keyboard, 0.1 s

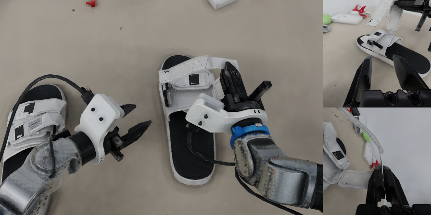R 111 523 332, -18 6 98, 34 -93 12, 2. L -38 569 268, 72 34 61, 65 -1 -76, 34. Camera 661, 0 89 45, 100 0 0

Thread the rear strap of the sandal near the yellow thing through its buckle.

R> z12 L> a3 w1
